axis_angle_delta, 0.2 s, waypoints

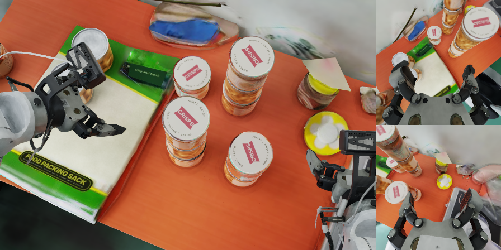R 456 -228 226, 81 16 -56, 19 -98 -1, 120. L 453 212 239, 53 -55 -65, -72 -70 0, 119. Camera 193 1 1051, 29 7 -95, 22 -98 0

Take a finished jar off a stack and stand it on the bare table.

left position: -1.2 -6.3 2.0; rotation: -0.02 -0.11 -0.99 4.0; gripper: 12.0
